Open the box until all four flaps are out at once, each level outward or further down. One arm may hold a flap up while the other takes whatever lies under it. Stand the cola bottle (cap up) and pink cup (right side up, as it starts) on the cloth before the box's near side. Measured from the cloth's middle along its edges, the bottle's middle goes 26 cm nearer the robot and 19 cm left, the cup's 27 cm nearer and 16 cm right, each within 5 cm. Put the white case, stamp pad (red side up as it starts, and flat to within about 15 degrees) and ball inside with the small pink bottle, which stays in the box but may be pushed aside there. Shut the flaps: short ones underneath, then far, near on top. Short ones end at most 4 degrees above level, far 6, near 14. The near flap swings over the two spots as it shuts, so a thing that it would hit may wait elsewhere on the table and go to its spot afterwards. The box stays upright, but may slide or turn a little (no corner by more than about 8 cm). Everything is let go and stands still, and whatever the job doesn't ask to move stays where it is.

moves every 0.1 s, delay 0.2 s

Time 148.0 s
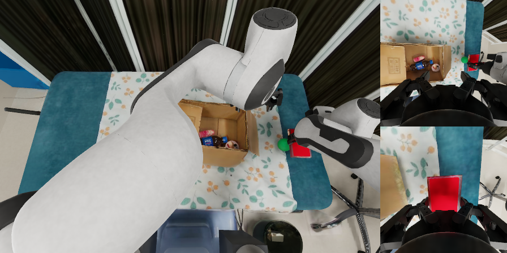C568 R619689305501600500599499490080e578555221 L550638319514599499598486490085e464562230

L471519504503500519500
L471520504502500519500
L472520505502500518500
L473521505502500518500
L473522505503500518500
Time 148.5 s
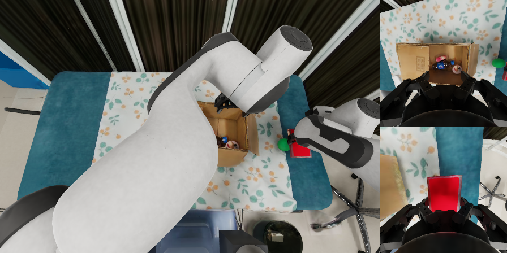C568 R619689305501600500599499490080e578555221 L533648321479598502597521490085e469565232

L475521503502500518500
L478518503502500516500
L485512503501500511500
L488510503501500508500
L488508502501499508500
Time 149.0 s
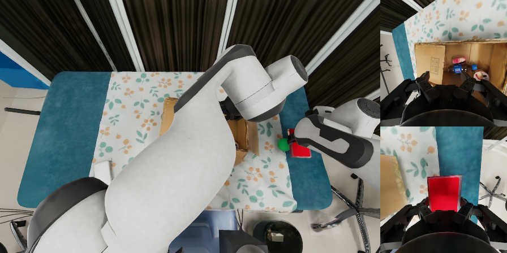C568 R619689305501600500599499490080e578555221 L521658322451587506587549491085e474570234

L489509502501500508500
L493508501500500506500
L495504501500500503500
L495503502500500503500
L495505501500500503500
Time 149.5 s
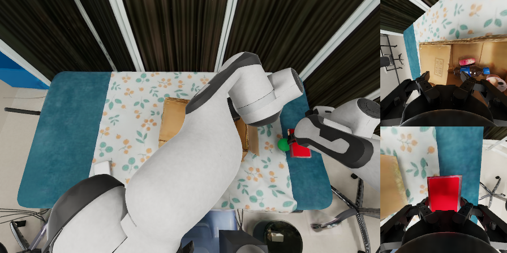C568 R619689305501600500599499490080e578555221 L516661323442581506581559492085e477573235

L494507500500500504500
L494506501500500504500
L495504501500500504500
L498503501
hold
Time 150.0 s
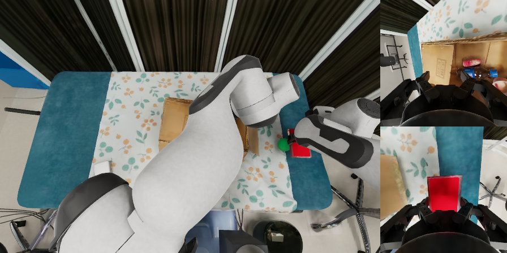C568 R619689305501600500599499490080e578555221 L513663323437577507577564492085e478574236

hold
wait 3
L492513501
L484525503
L478533505500501499500
L478522505
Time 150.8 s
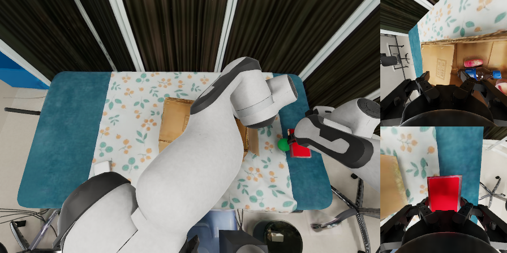C568 R619689305501600500599499490080e578555221 L510668324436576506576564492085e478575237

L478510503
L482501501
L485501501
R487480503 L494477501
R473459506501500501490 L500452500
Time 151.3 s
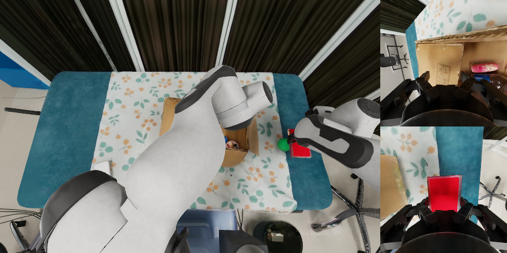C568 R619689305501600500599499490080e576554219 L500675325436577506576564492085e474571236

R464445507 L496435499
R467450505 L488440499
R473464505499500501490 L477454502
R473468507 L472456503
R471475506 L470464503
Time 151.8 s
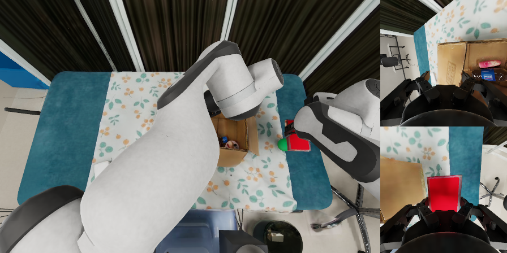C568 R604666308499600501600501491080e568549208 L496647326437577507577564492085e468564231

R470481505 L472474501
R470486504500501501490 L475483502
R469491504 L472485503
R468494504 L469484503
R466498505 L467486503
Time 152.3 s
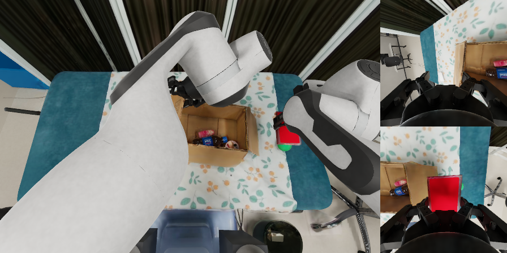C568 R588656310498600501600502490080e563548203 L481633328436577507576564492085e460558225

R466500505 L467492503
R467499504500501501490 L467496504
R466500504 L466498503
R467500504 L466499501
R466500505 L466501498
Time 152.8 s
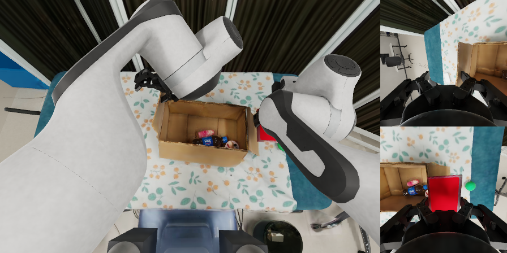C568 R569655312497600501599503490080e560548202 L463628330436577506576564492085e452554221

R466500506 L466504498
R466500506 L470508490501500498500
R466501506500500501490 L474511482501498495500
R467501506 L477513476501498494500
R467500507 L477515477501497493500
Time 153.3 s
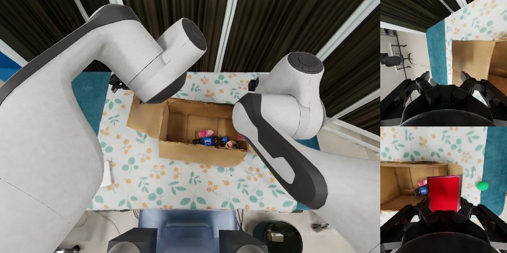C568 R551655313497600501599503490080e558548203 L446630326439579506578562493085e445550214

R466500507 L479517477501497492500
R466500507500501501490 L480518476501497492500
R467501506 L479516476501496492500
R467501506 L479517476501496492500
R465501506 L480517477501497492500
